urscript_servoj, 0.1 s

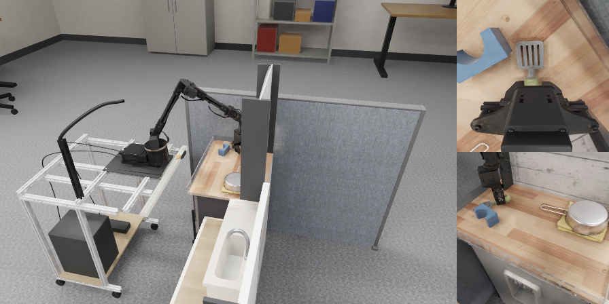R joints 24 35 5 0 55 -114, 332 161 16, 1 0 -100, 64 77 1, 22. Camera 586 -1053 821, -21 81 -55, 97 24 0
servoj([0.4119, 0.6023, 0.0892, -0.0013, 0.9519, -1.9901])
rq_move(145)

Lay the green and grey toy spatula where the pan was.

servoj([0.4119, 0.6024, 0.0899, -0.0015, 0.9510, -1.9892])
rq_move(255)
